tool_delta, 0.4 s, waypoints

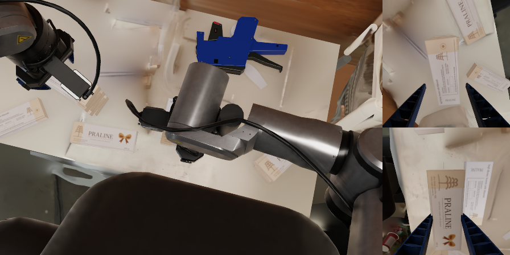R 12 837 136, 0 100 -1, 21 1 98, 46. L -282 777 268, 0 100 0, -61 0 -79, 70. Camera 915, 0 98 19, 100 0 0

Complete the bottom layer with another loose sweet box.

R513499522500500505454 L500500500500500500499
